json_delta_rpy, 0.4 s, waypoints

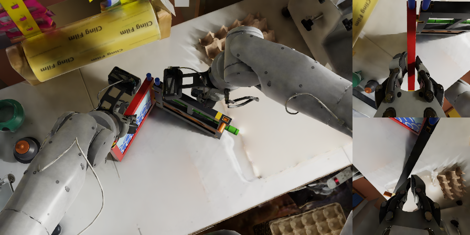R 490 -185 158, 13 27 -95, 91 -42 0, 0. L 518 -2 152, 34 -39 -85, -77 -64 -2, 19. Camera 200 2 1063, 28 -12 -95, -39 -92 0

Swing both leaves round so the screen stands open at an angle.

{"right": {"position": {"x": 1.2, "y": -4.5, "z": -1.9}, "rotation": {"roll": -0.3, "pitch": 0.2, "yaw": -0.2}}, "left": {"position": {"x": 1.1, "y": -1.5, "z": -0.3}, "rotation": {"roll": 0.0, "pitch": -0.1, "yaw": 0.0}, "grip": 0.04}}
